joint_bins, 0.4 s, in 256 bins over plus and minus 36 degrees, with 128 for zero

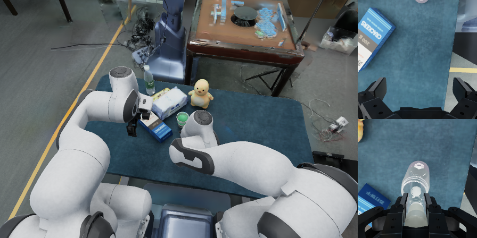R joints 20 -19 24 -159 26 151 69, 308 37 185, 9 20 -98, -100 4 -9, 20. L joints 0 -41 1 -154 0 112 44, 327 249 312, 0 -1 -100, -100 -1 0, 85. Camera -137 31 1098, 56 3 -83, 10 -99 3

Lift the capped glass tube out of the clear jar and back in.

128 134 129 127 128 135 128 1 128 128 128 128 128 128 128 255
